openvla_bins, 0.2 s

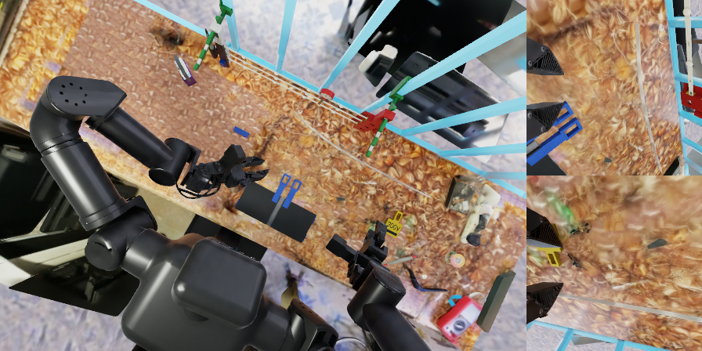R 382 179 866, 46 -41 79, 31 -76 -57, 41. L -2 -29 891, 71 -14 69, 44 85 -28, 32. Camera 996, 0 2 -100

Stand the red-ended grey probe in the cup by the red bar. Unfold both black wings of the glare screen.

133 135 131 121 132 121 100 131 132 130 124 120 123 81
